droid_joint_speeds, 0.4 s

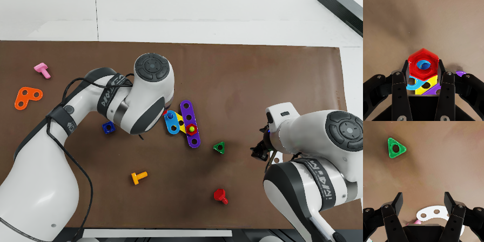R joints 8 -4 6 -129 0 125 -44, 490 -273 131, 0 0 -100, 87 -50 0, 74. L joints -20 32 -17 -84 10 113 -94, 609 75 83, -3 3 -100, 86 -52 -4, 44. Camera 459 14 760, 15 -2 -99, 0 -100 2

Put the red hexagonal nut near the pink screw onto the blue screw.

[0.00, 0.00, 0.00, 0.00, 0.00, 0.00, 0.00, 0.16, -0.06, 0.03, 0.00, -0.01, 0.00, 0.04, -0.09, 0.95]
